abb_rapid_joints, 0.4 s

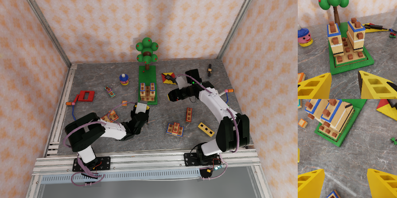R joints 11 83 65 -42 -22 -7, 333 -173 154, 37 46 -81, 47 -84 -26, 61. L joints -57 99 35 37 -44 -15, 295 16 96, 92 -22 -32, -25 -97 -5, 37. Camera -175 4 956, 52 -3 -85, -5 -100 0
T_ROB_R: MoveAbsJ [11.4,82.7,64.7,-41.7,-21.8,-7.2], vmax, fine, tool0;
T_ROB_R: g_MoveTo 61.0;
T_ROB_L: MoveAbsJ [-57.4,98.8,35.3,37.3,-44.0,-15.3], vmax, fine, tool0;
T_ROB_L: g_MoveTo 37.2;

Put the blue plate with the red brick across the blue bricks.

T_ROB_R: MoveAbsJ [21.9,77.1,62.9,-51.9,-7.2,12.3], vmax, fine, tool0;
T_ROB_R: g_MoveTo 61.1;
T_ROB_L: MoveAbsJ [-57.8,96.0,35.0,39.5,-45.5,-15.2], vmax, fine, tool0;
T_ROB_L: g_MoveTo 36.2;
